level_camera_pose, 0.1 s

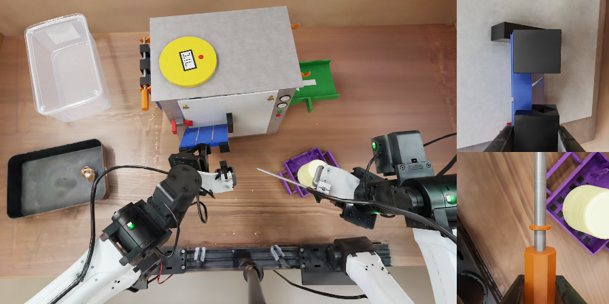R 232 583 74, -22 97 11, 38 -2 93, 15. L -65 583 181, 27 53 81, 11 81 -57, 25. Camera 783, -1 96 30, 100 1 0
R558646269478597511538498593015 L484646295527553581511581443025

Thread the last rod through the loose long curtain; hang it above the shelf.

R554646269475596512541499591000 L492644293545550574503582442000
